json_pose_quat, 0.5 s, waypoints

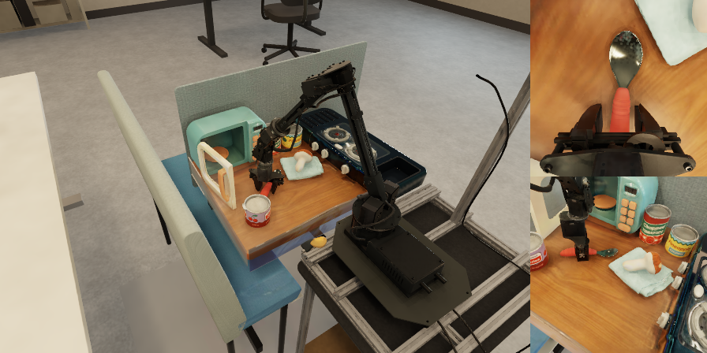R 302 94 14, -1 -1 -100, -74 -67 2, 35. Camera -306 438 664, 66 -37 -66, -49 -87 0
{"arm": {"position": [0.302, 0.094, 0.014], "rotation": [0.008, 0.915, -0.404, -0.004], "gripper": 0.035}}

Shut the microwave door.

{"arm": {"position": [0.332, 0.163, 0.169], "rotation": [0.032, 0.782, -0.622, 0.031], "gripper": 0.036}}
